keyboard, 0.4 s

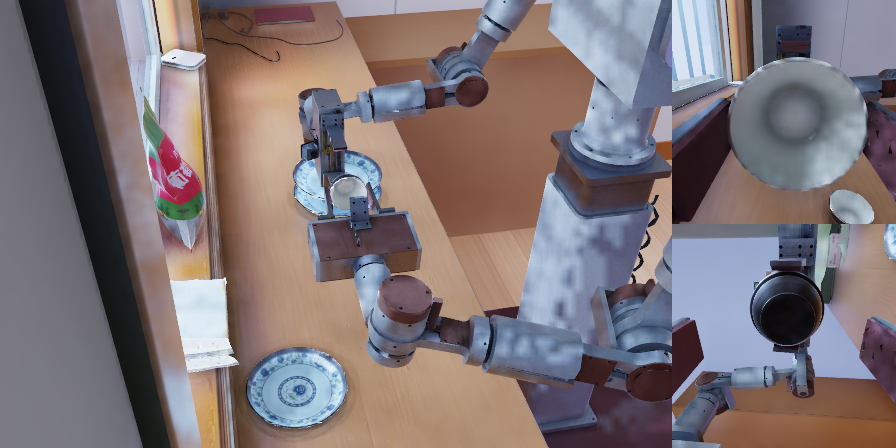R 6 664 992, 17 -8 -98, 2 100 -8, 79. L 20 662 917, -17 -8 98, 98 0 17, 60. Camera 867, 0 62 79, 100 0 0

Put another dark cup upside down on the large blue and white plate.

R> d3 r1 s22 q1 L> f1 x20
